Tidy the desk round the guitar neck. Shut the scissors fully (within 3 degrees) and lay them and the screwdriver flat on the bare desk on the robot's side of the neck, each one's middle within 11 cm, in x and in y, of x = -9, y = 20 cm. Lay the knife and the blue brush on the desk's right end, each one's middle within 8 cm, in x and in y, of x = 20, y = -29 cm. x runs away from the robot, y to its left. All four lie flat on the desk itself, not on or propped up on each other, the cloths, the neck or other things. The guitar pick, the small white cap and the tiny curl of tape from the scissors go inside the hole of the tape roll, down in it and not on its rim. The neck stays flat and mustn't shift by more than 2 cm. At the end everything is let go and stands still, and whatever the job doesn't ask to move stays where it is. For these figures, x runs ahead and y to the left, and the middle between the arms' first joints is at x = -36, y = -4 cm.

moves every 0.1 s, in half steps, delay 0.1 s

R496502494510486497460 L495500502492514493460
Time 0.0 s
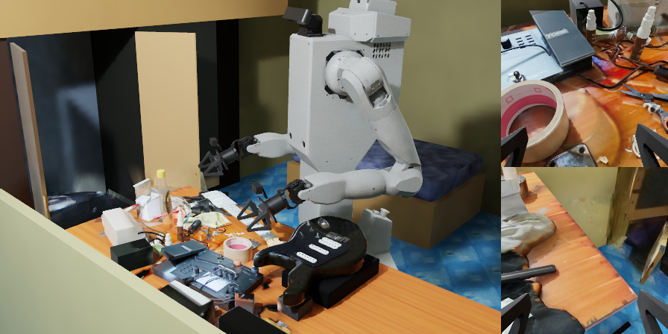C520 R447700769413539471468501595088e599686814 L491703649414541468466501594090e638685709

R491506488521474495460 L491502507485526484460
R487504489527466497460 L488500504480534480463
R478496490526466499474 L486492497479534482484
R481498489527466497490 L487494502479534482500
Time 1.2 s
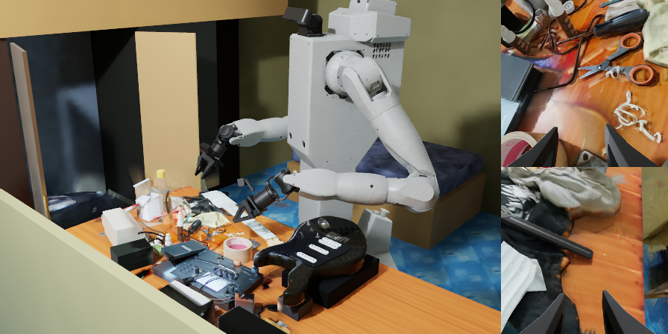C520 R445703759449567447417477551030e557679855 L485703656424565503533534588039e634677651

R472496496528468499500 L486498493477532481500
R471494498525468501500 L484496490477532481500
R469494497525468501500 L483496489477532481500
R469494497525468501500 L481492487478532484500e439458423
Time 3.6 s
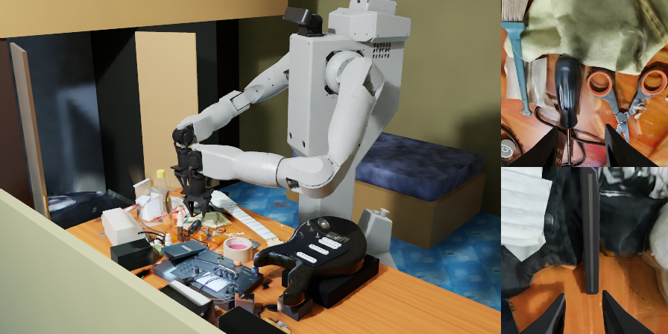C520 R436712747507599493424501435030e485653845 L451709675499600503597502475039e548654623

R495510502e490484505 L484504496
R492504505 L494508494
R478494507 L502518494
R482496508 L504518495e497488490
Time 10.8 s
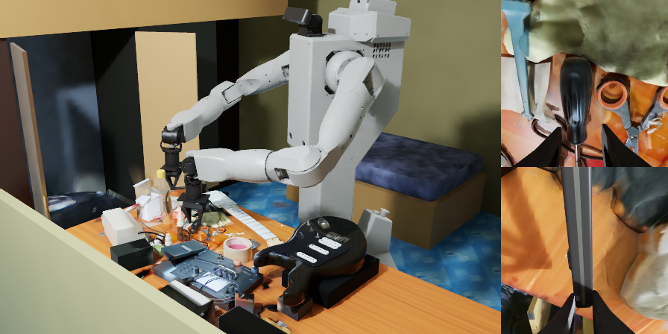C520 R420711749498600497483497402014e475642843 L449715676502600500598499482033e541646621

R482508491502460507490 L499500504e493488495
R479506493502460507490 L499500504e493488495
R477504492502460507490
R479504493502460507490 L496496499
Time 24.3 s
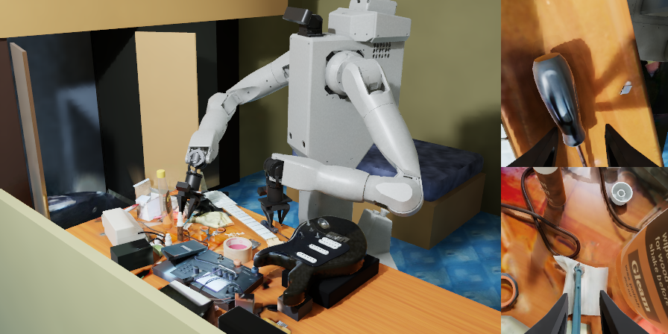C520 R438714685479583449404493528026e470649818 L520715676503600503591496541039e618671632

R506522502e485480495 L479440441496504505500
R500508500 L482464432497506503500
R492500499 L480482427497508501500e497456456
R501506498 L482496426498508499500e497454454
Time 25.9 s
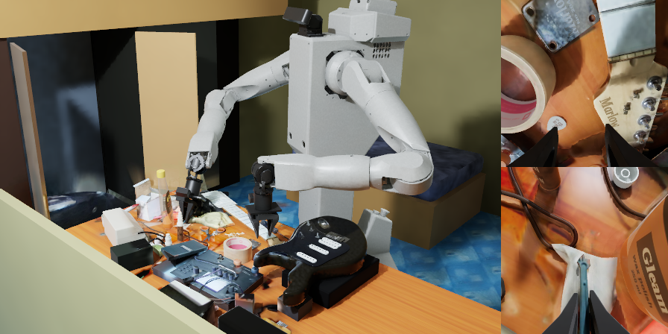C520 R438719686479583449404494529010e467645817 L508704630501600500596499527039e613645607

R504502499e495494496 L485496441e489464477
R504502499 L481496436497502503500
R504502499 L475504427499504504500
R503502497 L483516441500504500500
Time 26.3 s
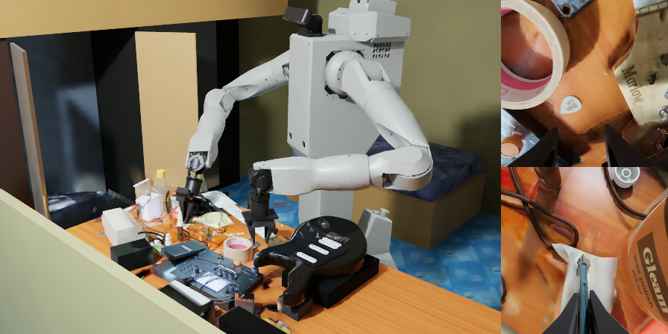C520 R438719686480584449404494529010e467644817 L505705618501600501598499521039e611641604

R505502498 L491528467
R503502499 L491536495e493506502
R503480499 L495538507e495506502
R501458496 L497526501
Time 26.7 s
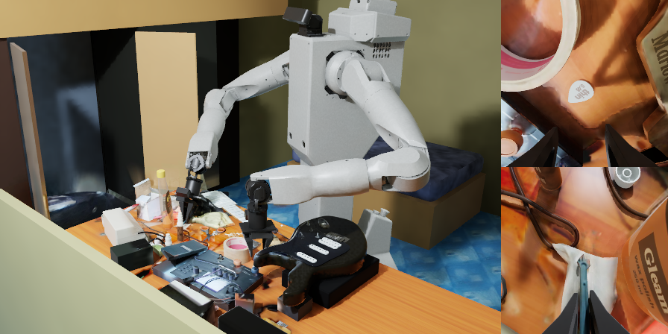C520 R438719686480584449404494529010e467644817 L504711611501600500598499520039e610641604

R499464497 L491504495
R494462500 L491498497
R497468508 L494498498
R497472514 L494498498
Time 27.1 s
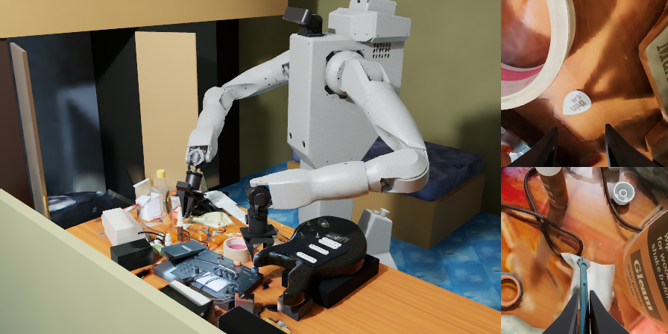C520 R439713685480583449404495528010e466642817 L504715612502600501598498520039e610642605

R498472510 L494498498
R498476506e487474506 L494498498
R499480504e488474504 L494496498
R494478504 L494496498
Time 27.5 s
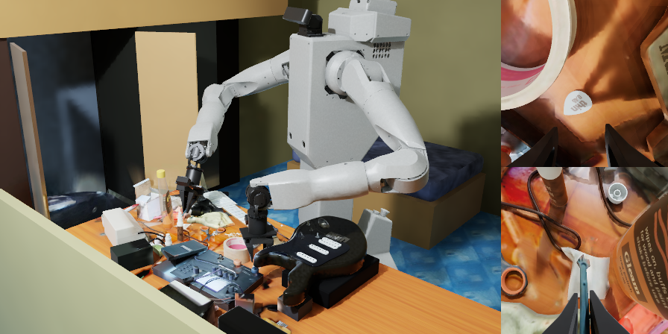C520 R439709687481584450404495529010e465639819 L504715612502600501598498520039e609643605

R494476504 L494498498
R498482506 L496498499e498490493
R498486506 Le500490494
R497492503
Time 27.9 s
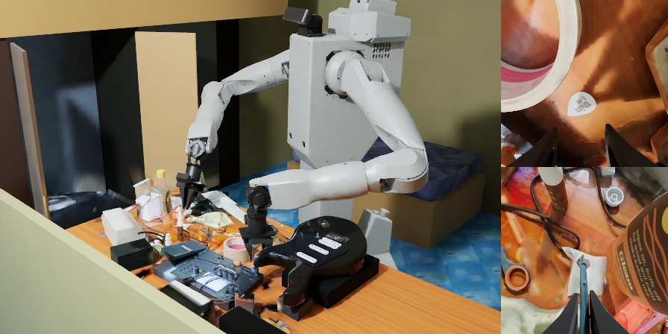C520 R439706688480584449404495528010e464637820 L503716613501600501598499520039e609643605

R497496503e496488501 L500494494
Re496490501 L500496494
R496496501 L501496496
hold
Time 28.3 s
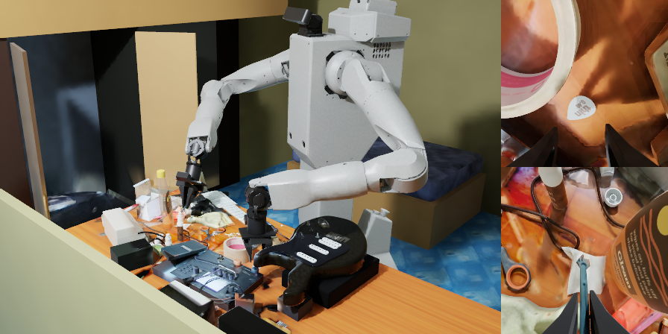C520 R439705688480584449404495528010e463636821 L503716613501600502598499520039e609642605

hold
L501498496
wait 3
R498496529500506500500 L501516498
R497494556500510500500 L501534496
R496494577500514500500 L501536496
R494502587501516498500 L501528503
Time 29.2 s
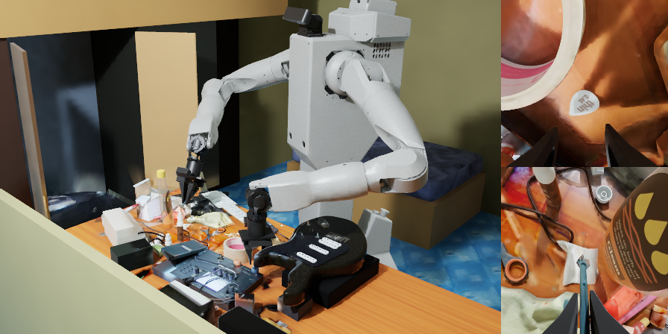C520 R439702691478583449405494531010e464635824 L503717611500600500598500521039e609642605

R499504585501516496500 L504524501
R501502556501510498500 L502514501
R494502553500510500500 L502512501
R491504561498512499500 L502514501
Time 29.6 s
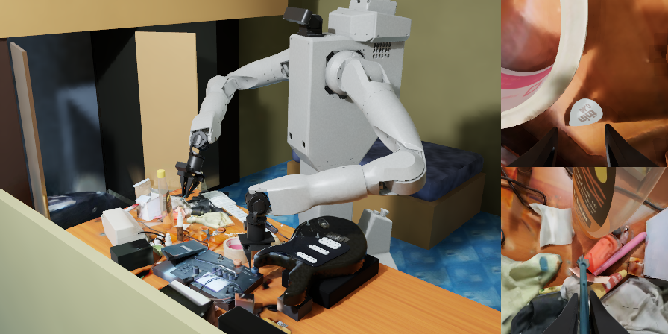C520 R437703707473584453409494541010e468634838 L502720611500600501598500521039e608644606

R492506576499516497500 L502516501
R491510561501512498500 L504512501
R487512555501512498500 L504512501
R483510558499512497500 L504512501
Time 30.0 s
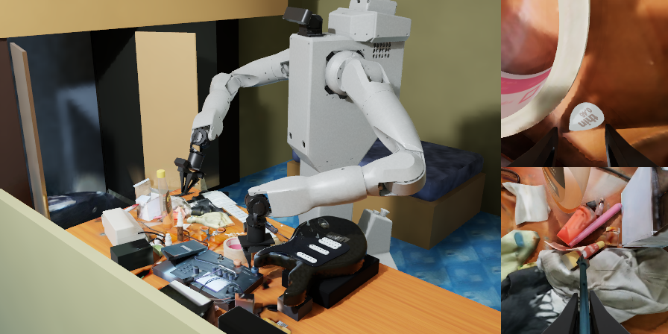C520 R434703719469584455413494549010e472632847 L502722611500600501598500521039e608645606

R481512570499514497500 L504514501
R484512556501510498500 L504514501
R485514554501512498500 L504510501500500500495
R482514557501512498500 L504508499500500500495
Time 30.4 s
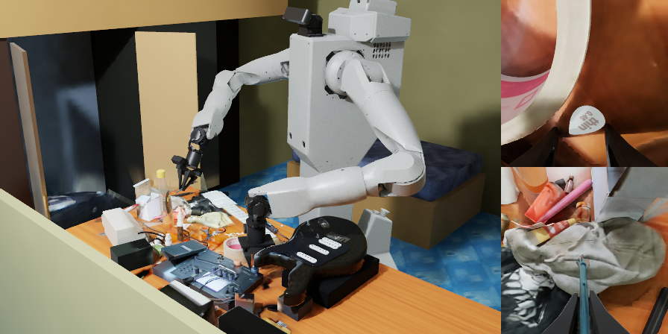C520 R431705729466584457417495556010e476630854 L502723611500600501598500521038e608645606

R479516571499514497500 L504506499500500500490
R484514556501512498500 L504508501501502498490
R484514556501512498500 L505508504501502498490
R482514557501512498500 L504506501501500498490
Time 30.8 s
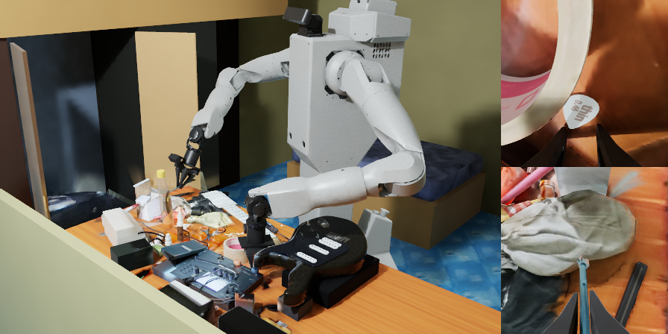C520 R427707740463584460422495562010e480629860 L502723611500600501598500520024e608645606

R478514568499514497500 L504506499498500499490
R485512554501510498500 L504508499498500499492
R485516554501512498500 L506506502501500498494
R482520557498514499500 L506508502501500498495
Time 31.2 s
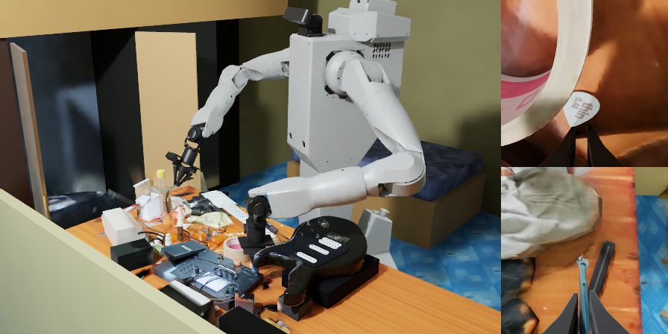C520 R423709751460584463427496569010e483627866 L502723611499600500598501520008e608645606

R481524563498514499500 L504508501
R488540551501510498500 L506508502
R494554528 L506506502
R503548503e507528492 L506478502
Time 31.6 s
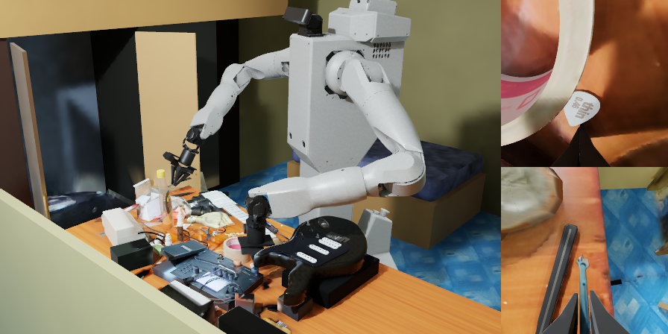C520 R418713761457583466433496575010e486626869 L502723611499600500598501520000e608645606

R511540493e505528491 L506456502
R515526493 L503460503
R511516493 L499458496
R503508497 L502464501
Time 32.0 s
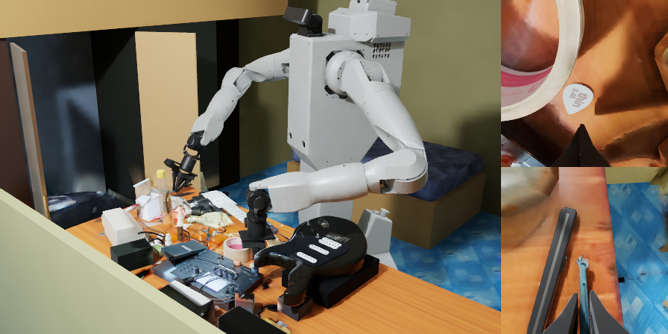C520 R420720761458584466433497574010e487630868 L503717611500600501598500520000e609643605

R501506496 L501464503
R502506494 L499468502
R502504494 L498472499
R504504495 L499478502
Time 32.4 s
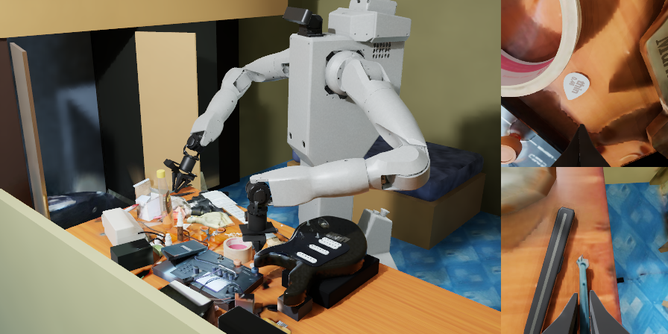C520 R420720761458584466433497575010e487630868 L503712611501600501598499520000e610640603

R504504495 L499482502
R504504495 L499482504
R504504495 L499482502
R504506495 L497480501
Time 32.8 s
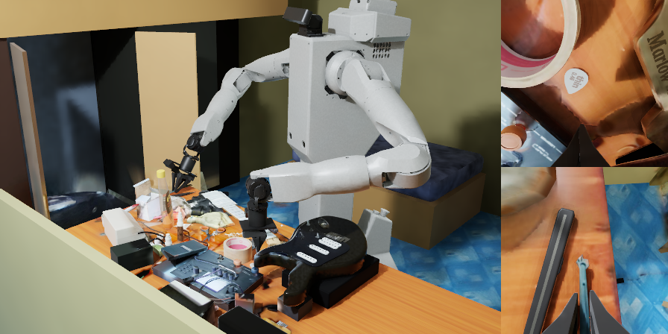C520 R419720761457584466433497575010e487630868 L503709611501600501598499520000e610638602

R504506495 L497486501
R503504497501498498514 L498492499e498486493
R503502497501498498513 L499498502e498488493
R503502497500498500509 L500496500
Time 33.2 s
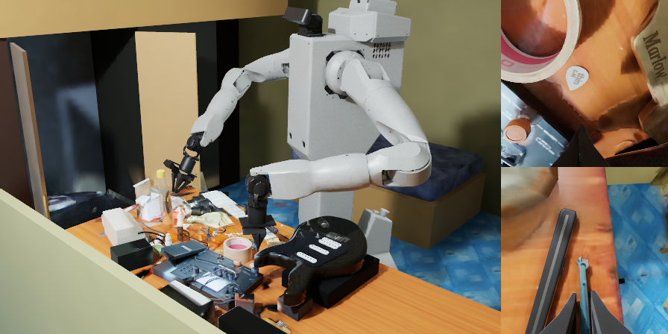C520 R420721760458584465433497574016e487630867 L503707611501600501598499520000e610637602

R503502497
R503502497
R503502497
R503502497
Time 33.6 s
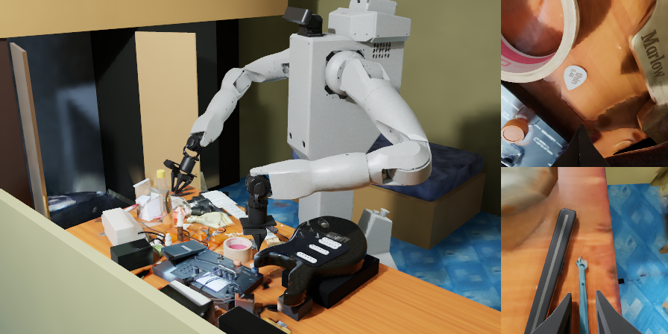C520 R419721760458584465433497574020e487630867 L504707611501600501598499520000e610636601

hold
hold
hold
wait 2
R500478500 L495510509506486502536
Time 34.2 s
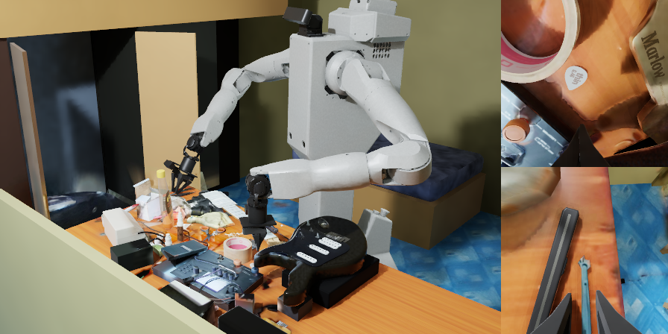C520 R420721760458584465433497574020e487630868 L503706611501600501598499520000e610636601

R500454500 L489520519511474504536
R504434506 L490526522513472505525
R499418515 L496534524512476502506
R499422521 L503534522511480500500
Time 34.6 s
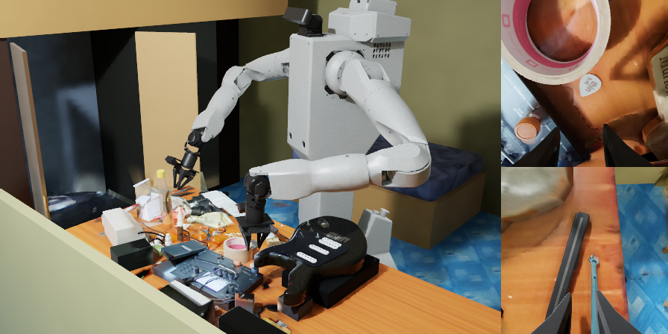C520 R422714759460584464432498573020e488628869 L500707613496600506594502535036e609638602

R506436524 L502526513507488498500
R511450523 L501518504
R510458520 L502514501
R506464519 L502512501
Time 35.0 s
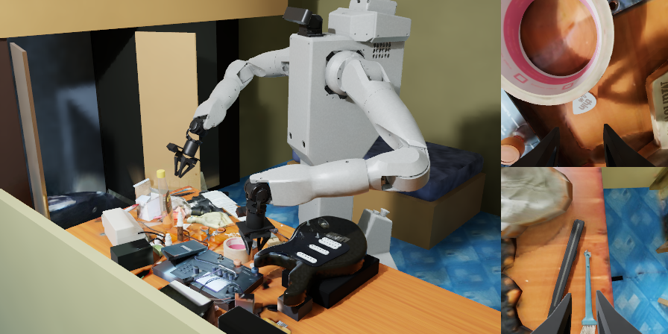C520 R424703762459584464432498573020e490622874 L500711616496599510591500541036e610641604

R503470516 L499512502
R502474513 L499512502
R500482511 L501510503
R499488508 L501514503
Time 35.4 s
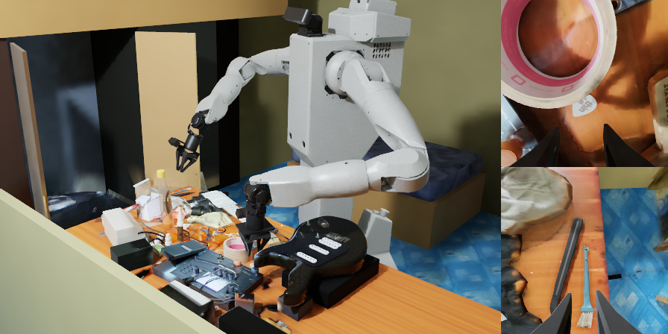C520 R425698764459584465432497573020e492619877 L500712616496599510591499542036e609642604

R497494508 L500518500
R496496505 L502522501
R496496505 L503518503
R496496505 L502512501
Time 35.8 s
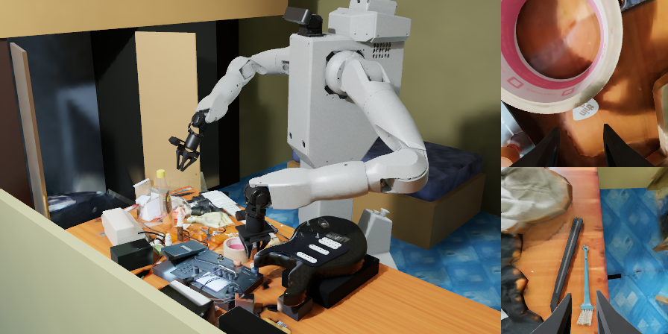C520 R426697764459584465432497573020e492619877 L500714616496599510591500542036e609643605

R496496505 L502512501
R496496505 L502512501
R496496505 L503510503
R497496503 L504508501
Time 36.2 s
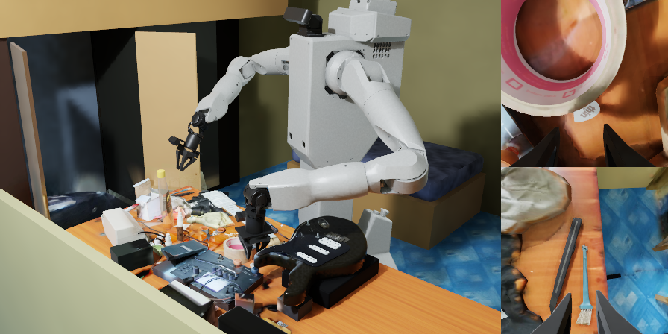C520 R425697764459584465432497573020e492619877 L500715615496599510591500542036e609643605

L502506501
L502506501
L504506501
L502506501
L502506501
L504506501
L504506501
L502506501
L502506501
L502506501
L508524503500502500506
L512540507500500500506
L514544507
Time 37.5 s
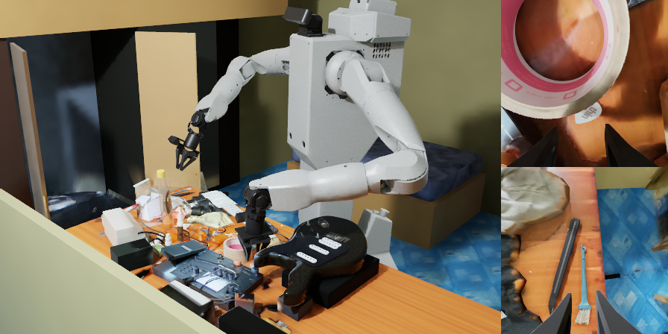C520 R425697765459584465432497573020e492619877 L500715615495599509591501542039e609644605

L512536509
L503524503
L500518500
L500516500
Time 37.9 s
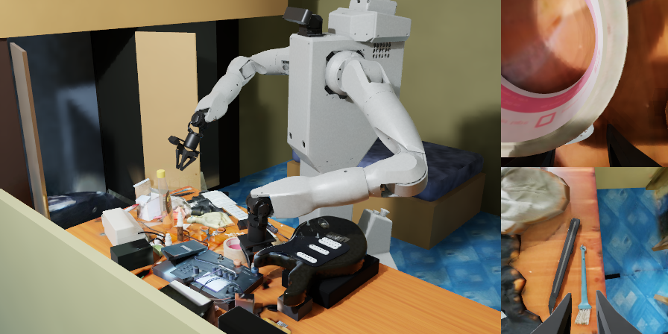C520 R425697765459584465432497573020e492619877 L502722616496599510591500542042e610646607

L500516500
L500516500500502500495
L500516500500500500495
L502514501500500500492
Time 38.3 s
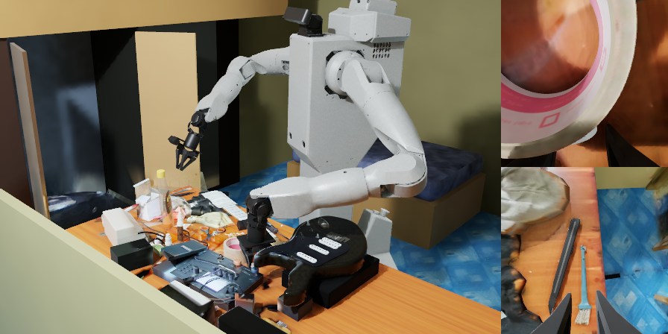C520 R425697765459584465432497573020e492619877 L501723616496599510591500542038e610647607

L506514502500500500492
L508514503501500498492
L509514503501500496492
L509514505501500496492
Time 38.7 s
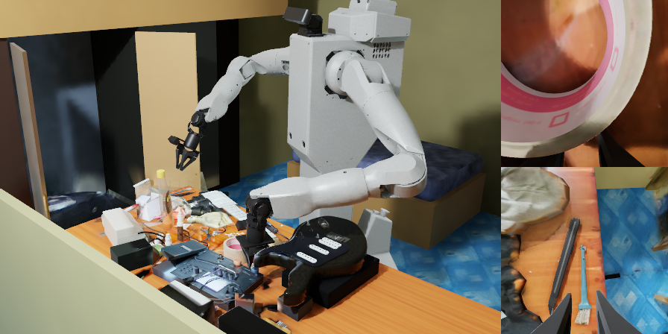C520 R425697765459584465432497573020e492619877 L500723616494599509591501542027e609647607

L509514505501500498492
L509514505501500498495
L511514506501500496495
L511488506501500496506
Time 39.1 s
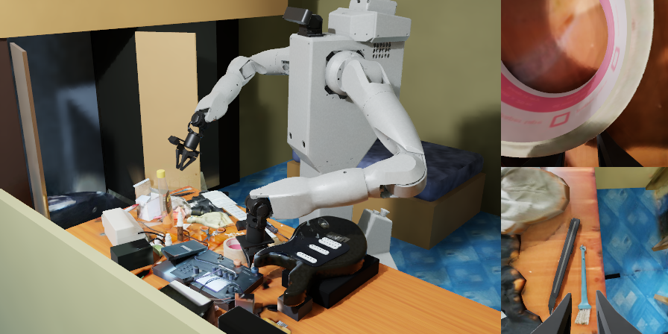C520 R425697765459584465432497573020e492619877 L500723615494599509591501542026e609647607

L509462505
L508422503
L501390496
L502424490
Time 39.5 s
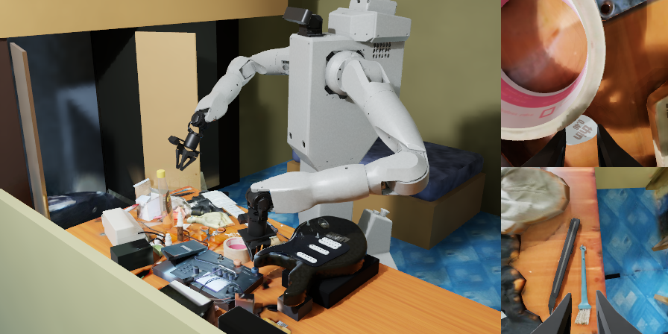C520 R425697765459584465432497573020e492619877 L502715618497599512591498541026e610644606

L499468491
L504502499
L505512508
L503506503
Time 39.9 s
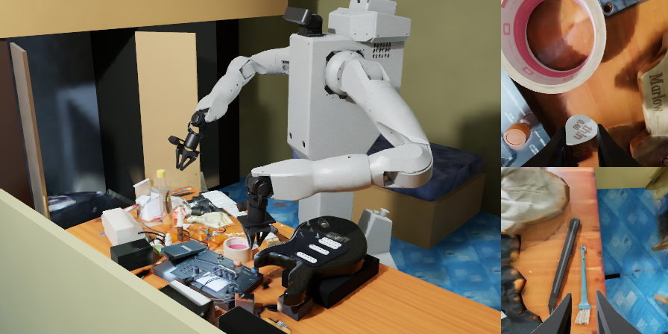C520 R425697765459584465432497573020e492619877 L501706616495599509591500541026e611638603

L502504501
L502504501
L504504501
hold
L504504501
L502504501
hold
L490500511498514499500
L475496523494526498500
L461494533494536500500
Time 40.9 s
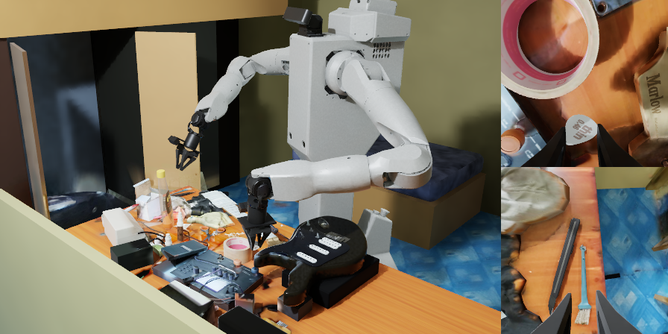C520 R425697765459584465432497573020e492619877 L502708617498600509593499536026e610639603

L448484532494536504500
L451482531495536502500
L454484532493536502500
L456490533493536502500e449508501
